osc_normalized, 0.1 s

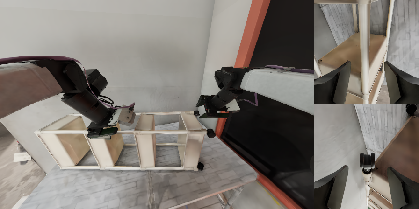R 465 -179 274, 59 12 -80, -81 -2 -59, 68. L 291 230 275, 38 -25 -89, -92 -3 -39, 58. Camera 19 11 506, 92 10 -39, 8 -100 -4

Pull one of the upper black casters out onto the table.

[0.010, 0.015, -0.043, 0.004, 0.020, 0.006, -0.51, -0.003, -0.013, -0.059, -0.001, 0.022, -0.004, -0.31]
